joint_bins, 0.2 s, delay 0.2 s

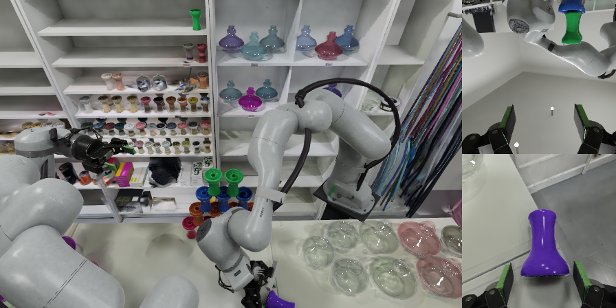R joints 53 55 38 -91 4 118 -121, -61 143 237, -60 -24 -76, -37 93 0, 80. L joints 23 54 -46 -67 -37 45 -66, 451 268 602, -92 -38 2, 38 -92 0, 79. Camera -206 473 1136, 53 -55 -65, -72 -69 0

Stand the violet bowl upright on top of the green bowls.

128 128 128 129 128 127 128 116 128 128 128 128 128 128 128 232
